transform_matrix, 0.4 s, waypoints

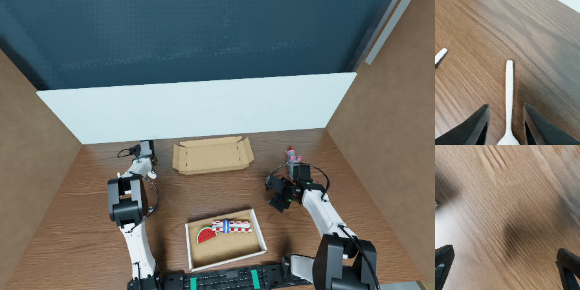R 287 -257 103, 40 29 -87, 77 -62 15, 89. L 542 386 73, 48 52 -71, 72 -69 -2, 31. Camera -45 9 872, 65 -4 -76, -8 -100 -2
right matrix: 0.497 0.771 0.398 0.287 0.730 -0.619 0.288 -0.257 0.469 0.148 -0.871 0.103; gripper: 0.089
left matrix: 0.502 0.720 0.479 0.542 0.497 -0.693 0.522 0.386 0.708 -0.024 -0.706 0.073; gripper: 0.031

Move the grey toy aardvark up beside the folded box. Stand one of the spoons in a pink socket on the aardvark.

right matrix: 0.673 0.510 0.536 0.330 0.475 -0.853 0.216 -0.312 0.568 0.110 -0.816 0.112; gripper: 0.090
left matrix: 0.512 0.714 0.478 0.545 0.508 -0.700 0.502 0.385 0.693 -0.014 -0.721 0.061; gripper: 0.030
